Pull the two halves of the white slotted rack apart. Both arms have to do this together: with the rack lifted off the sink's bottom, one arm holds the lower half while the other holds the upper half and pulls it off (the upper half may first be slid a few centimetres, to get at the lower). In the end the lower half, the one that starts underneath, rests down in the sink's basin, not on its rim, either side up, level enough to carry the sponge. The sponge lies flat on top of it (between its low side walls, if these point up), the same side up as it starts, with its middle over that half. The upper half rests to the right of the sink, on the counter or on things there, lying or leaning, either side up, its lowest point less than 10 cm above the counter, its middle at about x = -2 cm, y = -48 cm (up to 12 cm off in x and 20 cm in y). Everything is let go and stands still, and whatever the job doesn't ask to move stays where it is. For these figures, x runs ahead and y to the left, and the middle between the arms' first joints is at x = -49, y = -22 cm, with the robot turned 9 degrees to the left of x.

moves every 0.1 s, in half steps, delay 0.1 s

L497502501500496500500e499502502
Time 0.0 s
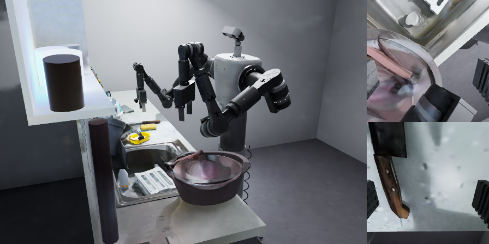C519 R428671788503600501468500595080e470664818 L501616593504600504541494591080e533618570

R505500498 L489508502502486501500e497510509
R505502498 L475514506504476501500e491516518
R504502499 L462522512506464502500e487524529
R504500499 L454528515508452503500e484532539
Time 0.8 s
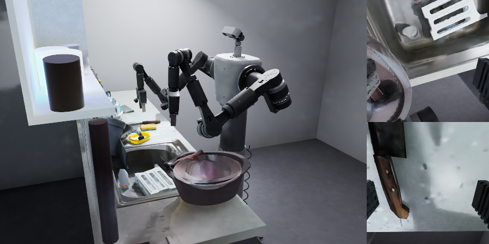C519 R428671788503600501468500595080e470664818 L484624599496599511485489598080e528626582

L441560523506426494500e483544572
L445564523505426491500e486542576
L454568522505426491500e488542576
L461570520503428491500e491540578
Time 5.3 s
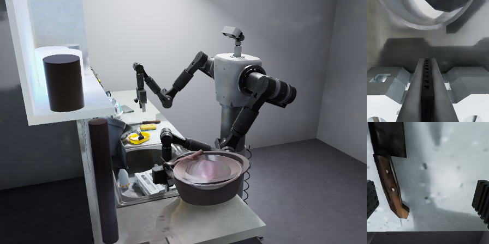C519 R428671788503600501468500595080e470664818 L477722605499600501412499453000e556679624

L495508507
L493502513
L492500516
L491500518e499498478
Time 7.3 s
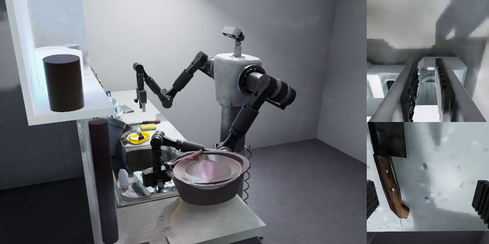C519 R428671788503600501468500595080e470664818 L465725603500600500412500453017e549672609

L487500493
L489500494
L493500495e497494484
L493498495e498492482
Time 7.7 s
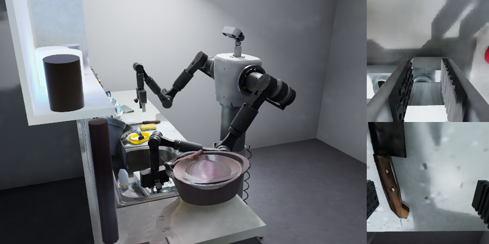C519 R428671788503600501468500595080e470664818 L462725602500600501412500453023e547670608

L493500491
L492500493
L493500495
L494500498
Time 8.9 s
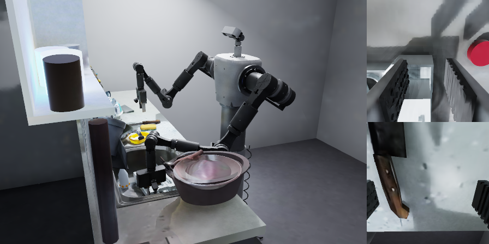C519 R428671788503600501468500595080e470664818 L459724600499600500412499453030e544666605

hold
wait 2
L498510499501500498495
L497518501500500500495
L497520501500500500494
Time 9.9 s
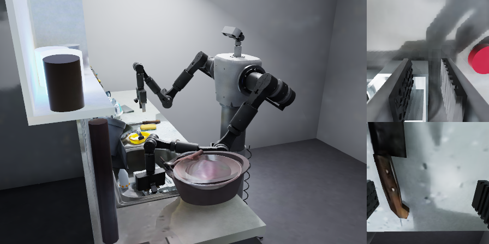C519 R428671788503600501468500595080e470664818 L457728599499600500412499453023e543666604

L500516500
L499514502
L499512502
L502512501
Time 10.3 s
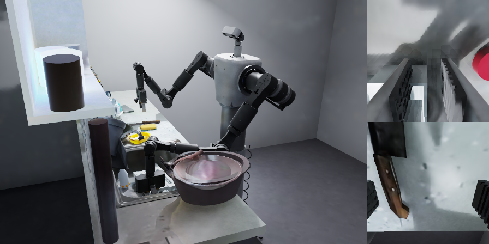C519 R428671788503600501468500595080e470664818 L457731599499600500412499453023e543666604

L502510501
L500506500500500500477
L500502500500500500477
L500500500500500500493
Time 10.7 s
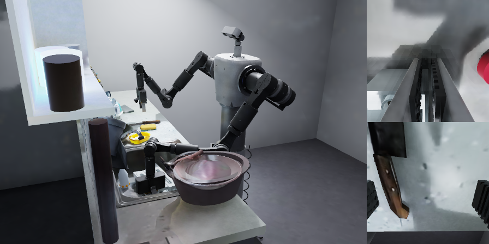C519 R428671788503600501468500595080e470664818 L457732599499600500412499453006e544666605

hold
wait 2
L503492499
L503482497
L502478494e501496485
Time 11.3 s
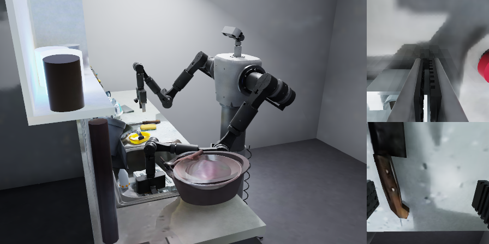C519 R428671788503600501468500595080e470664818 L458731599499600500412500453004e544666604

L500478494e500494483
L500488494
L499496497
hold
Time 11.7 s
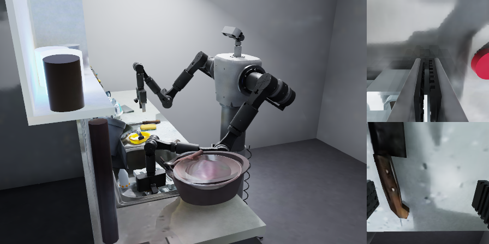C519 R428671788503600501468500595080e470664818 L458729598499600500412500453004e544665603

hold
L494486498499502502497e496498505
L483448494497508503497e483492524
L472406490496514505497e467482545
L470378494497518508497e456474563
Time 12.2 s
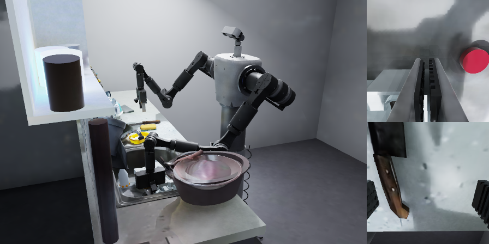C519 R428671788503600501468500595080e470664818 L456719596498600497409497459004e541664608

L484368496499518504497e453468577
L503376503502514501497e454462581
L517394511507512498497e460462577
L524422515510510497497e471468564
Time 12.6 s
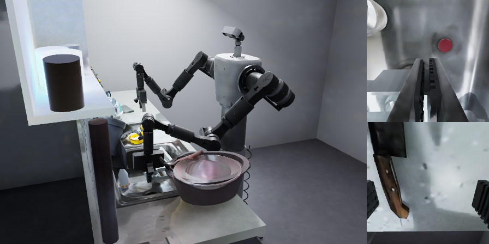C519 R428671788503600501468500595080e470664818 L458694594499600497404498471004e533658620

L518456515507504498497e483480541
L505482510e493492519
L501496504
hold
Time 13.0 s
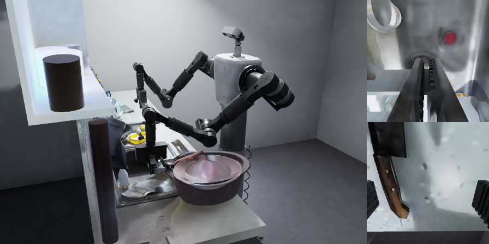C519 R428671788503600501468500595080e470664818 L460688596499600500404499472004e530654627

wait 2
R498504487497494501500e501502496
R496516452492474506500e509508486
R498528404483450511500e518516473
R510538355476430515500e527522461
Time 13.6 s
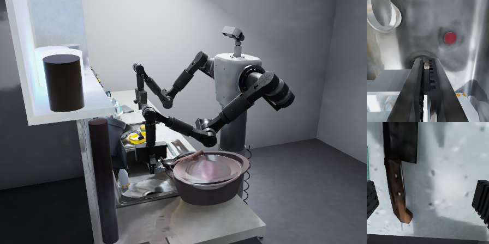C519 R427672781500600496455503589080e472665816 L460688596499600500404499472004e530654627

R531538313467418516500e535526451
R559528281460410517500e541528445
R589512264453408519500e546528442
R619494264446412519500e547526445
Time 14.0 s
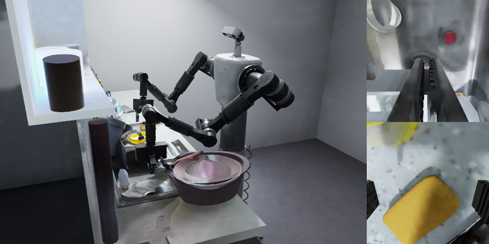C519 R437678734498593464407511535080e480671805 L460688596499600500404499472004e530654627

R640474281443420516500e549524447
R646460312447432513500e545518452
R634454351454446509500e538514458
R608458394464462506500e529510468
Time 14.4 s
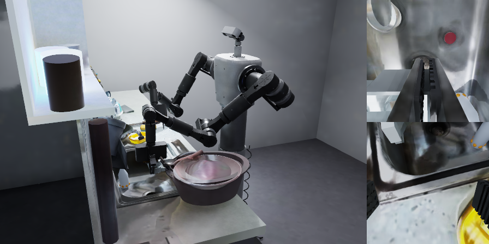C519 R465671694515573434402503482080e488675797 L460688596499600500404499472004e530654627

R567472439478478503500e518506481
R527490478493492502500e507502492
R506498496
hold
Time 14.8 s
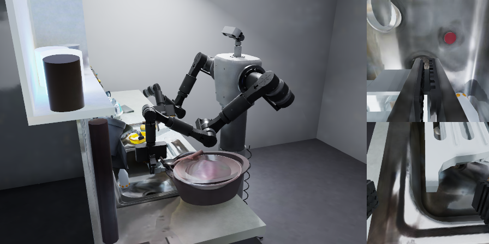C519 R473668686521567429404500472080e491676793 L460688596499600500404499472004e530654627

hold
hold
R500510500500500500492
R500522500500498500492
R500528500500498500489
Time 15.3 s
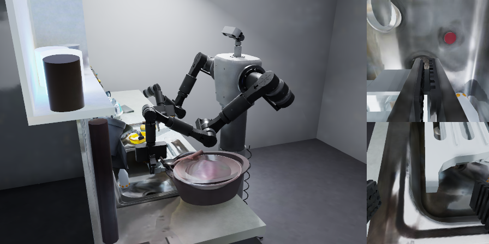C519 R473668686521567428404499472075e491676794 L460688596499600500404499472004e530654627

R500528500500500500491
R502530501500498500488
R502530501501498498490
R500530500501500498487e500504517
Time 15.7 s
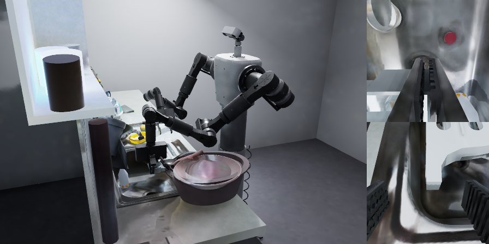C519 R474674685521566428404499471060e493678796 L460688596499600500404499472004e530654627

R500528500500500500490e498504518
R499532502502498501488
R500530500502498501490
R501528498500498500487
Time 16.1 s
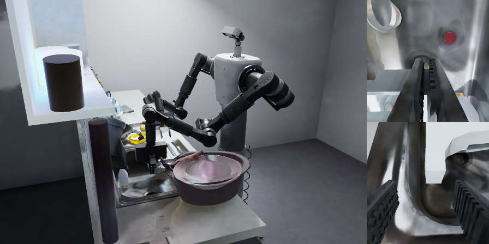C519 R474680685522567429405499470043e494679798 L460688596499600500404499472004e530654627

R502526494500498500490
R505520487501500498492
R507510481501500498494
R507502486
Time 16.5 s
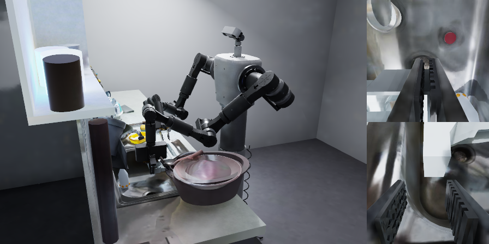C519 R474685684523567429405500469032e495680799 L460688596499600500404499472004e530654627

R505500485
R506500483
R506500483
R503498491
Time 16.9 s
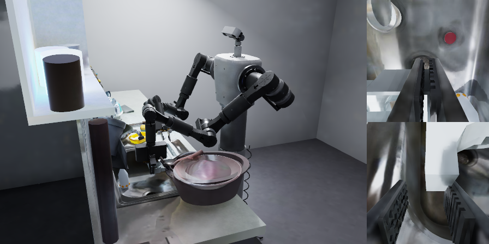C519 R475685680523567429405500469030e496680796 L460688596499600500404499472004e530654627

R501498496500500500470
R500500500500500500470e494498506
R500500500500500500486e493498508
hold
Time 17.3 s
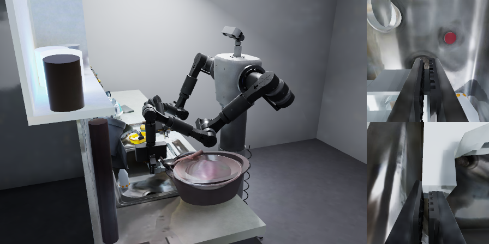C519 R476685679523567429405500469004e496679795 L460688596499600500404499472004e530654627

hold
hold
R498492506
R496486511
R495482515
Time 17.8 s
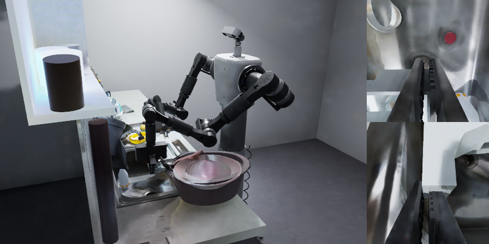C519 R475684680523567429405500469004e495679796 L460688596499600500404499472004e530654627

R494482517
R494482517
R493482514
R495490507
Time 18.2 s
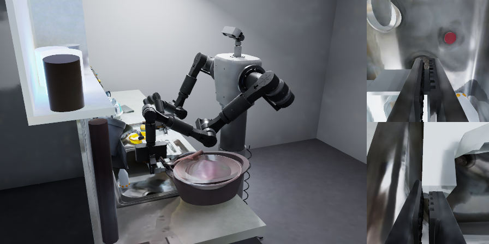C519 R474680683523567429405500469004e493678797 L460688596499600500404499472004e530654627

R497496501
hold
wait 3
R495500515e498502512
R480500555499500496497e493506538
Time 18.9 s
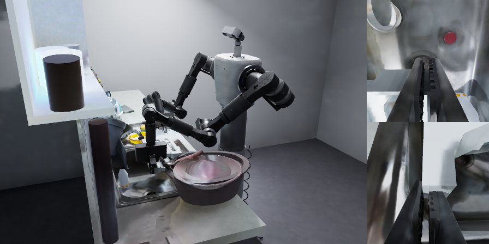C519 R474679685523567429405500469004e492678801 L460688596499600500404499472004e530654627

R460496607500498494497e486508574
R446490651500496494497e480504603
R447480678499494496497e479500624
R454472692500492500497e482492634
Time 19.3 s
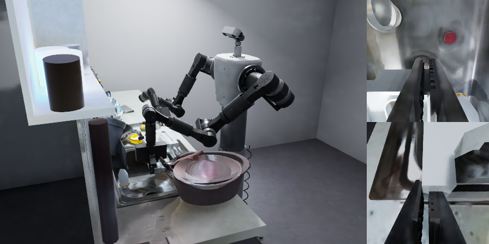C519 R466675712530564429407505464004e489678817 L460688596499600500404499472004e530654627

R468466690502492507497e484484632
R482466670503490510497e489478619
R493472633503490510497e492478593
R496482582502494505497e496484558
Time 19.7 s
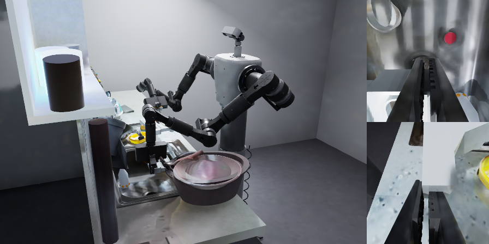C519 R463667746533566432410501457004e486675838 L460688596499600500404499472004e530654627

R497494533e498492525
R498500506
hold
hold
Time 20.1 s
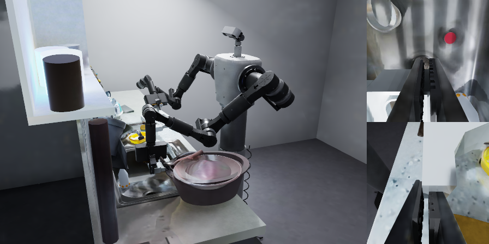C519 R463667750533567433410501456004e486673845 L460688596499600500404499472004e530654627

hold
R502502505499498502497e499496510
R507510515500490500497e494484534
R513520530499480497497e489466566
R516530550498476495497e489446596
R514538573499476491497e490424622
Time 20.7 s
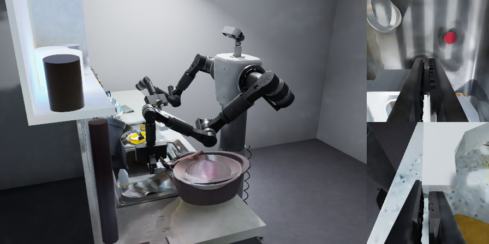C519 R465669754541564435416499446004e485669853 L460688596499600500404499472004e530654627

R505544593498482487497e494402636
R489544613499492485497e502380643
R473544635499504485497e513358641
R453540653502518488497e524342634
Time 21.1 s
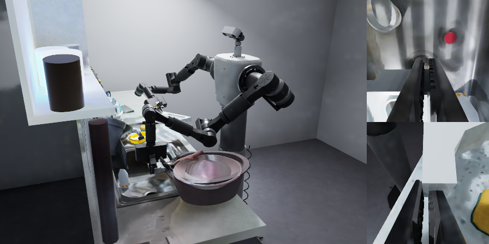C519 R465677775554555436422503437004e486644882 L460688596499600500404499472004e530654627

R435538670507530492497e537334617
R423532685511540500497e545332599
R419524696514544507497e553338578
R425514696517542512497e554352558
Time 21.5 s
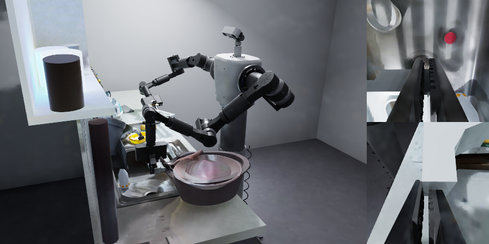C519 R452682805539556427410505456004e492617901 L460688596499600500404499472004e530654627

R438502680518538515497e550376539
R454494645515530512497e542406526
R474492590510518508497e525444513
R490498539506508502497e511476506
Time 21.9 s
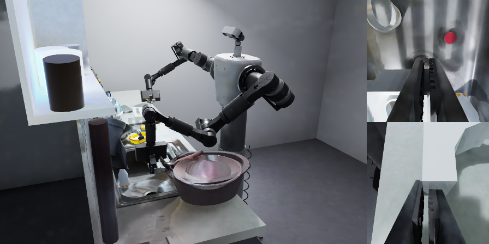C519 R439682840514567427402499481004e501594909 L460688596499600500404499472004e530654627

R502502511
hold
hold
hold
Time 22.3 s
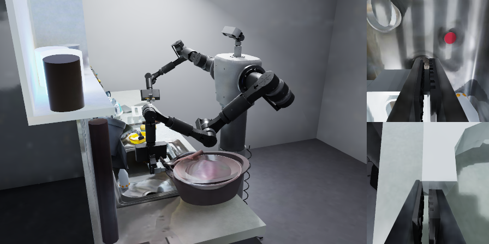C519 R439683841514567427402500481004e502592909 L460688596499600500404499472004e531656627

L497522501e506508502
L495578507500496500497e523528508
L503640516501490498497e541552515
L517674523501488498497e553562519
L525666524501492498497e553558519
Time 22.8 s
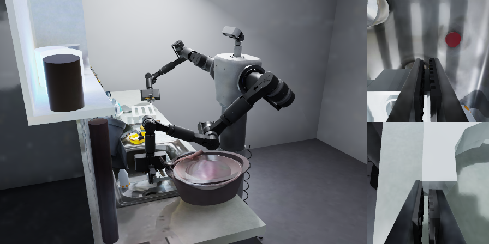C519 R439683841514567427402500481004e502592909 L458711598497600499406497467004e536661629

L527616520501494496497e538538514
L516550510e515516505
L506512502
hold
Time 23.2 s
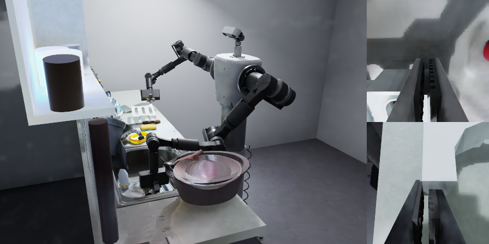C519 R439683841514567427402500481004e502592909 L462726601499600500407499464004e541668631

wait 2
R500508500 L500506500
R500516500 L500514500
R500520500 L500518500e511512470
R501520498 L500520500e514514460
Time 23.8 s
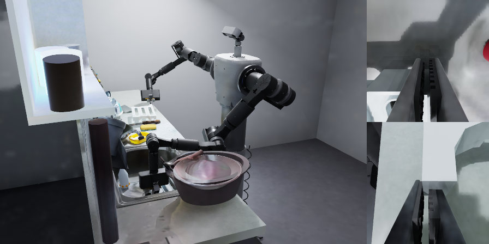C519 R439685841514567427402500481004e501593909 L461728602498600501407499463004e542668630

R501520498 L503520491
R500520500 L504518495
R500512500500500500523 L502510501498500499523
R501504498500500500523 L502504501500500500523e506504483
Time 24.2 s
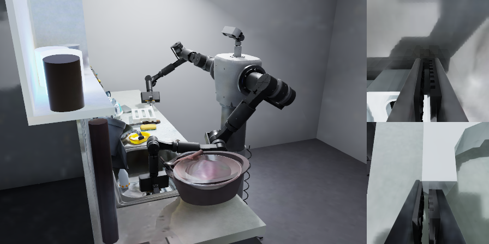C519 R439688841514567427402500481014e501595908 L462731601499600500407499464014e544670626

R502500501500498500513 L500502500500502500512e505504481
L502502494
hold
hold
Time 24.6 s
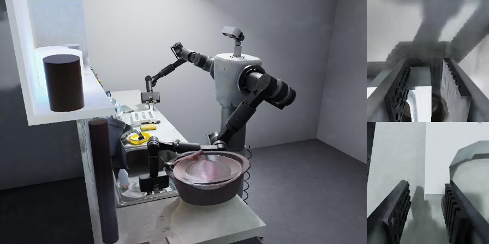C519 R439688841514567427402500481026e501595908 L461732601499600500406499465026e544670624

R499500510 L500490500
R494498521 L500480500
R494498528500502500507 L500476500
R494498528500502500507 L500476500e503500469
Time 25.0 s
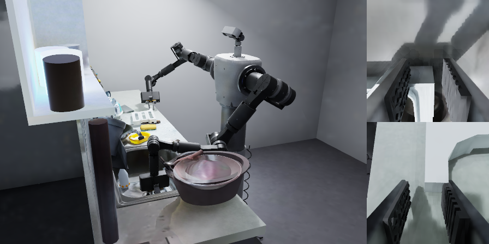C519 R438688843514567427402499481029e501595908 L462730600499600500407499464026e544670623

R496490522500500500512 L498476499e503500461
R496484518500500500509 L501476490
R496478511500500500512 L499476496500500500511
R498474506500500500510 L498474499500500500511
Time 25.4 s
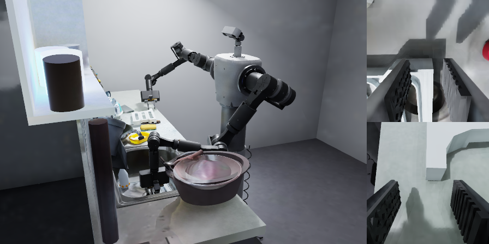C519 R438686847514567427402500481048e501594909 L462724601499600500406499465034e544670619

R498472506499500502513 L498474499500500500515e499496472
R498472506502500501510 L497476501500500500511e501496467
R501472504502500501513 L501476492498500499515
R499470504499500502510 L501474496500500500511
